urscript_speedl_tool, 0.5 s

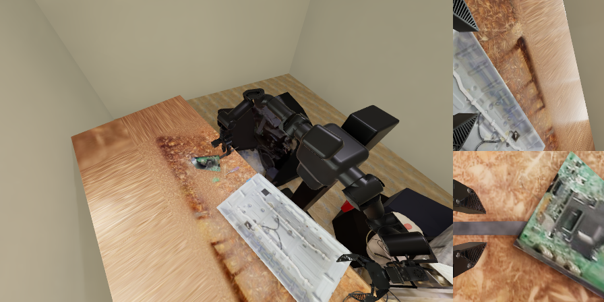R 1 1117 867, -1 100 0, -61 0 80, 41. L 470 885 32, -80 60 -3, -5 -2 100, 103. Camera 1139, 0 78 62, 100 0 0

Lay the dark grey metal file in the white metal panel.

speedl(in_tool([0.002, -0.001, 0.007, 0.00, 0.00, 0.00]), a=5) # right
rq_move(155) # right
speedl(in_tool([0.000, 0.000, 0.000, 0.00, 0.00, 0.00]), a=5) # left
rq_move(0) # left
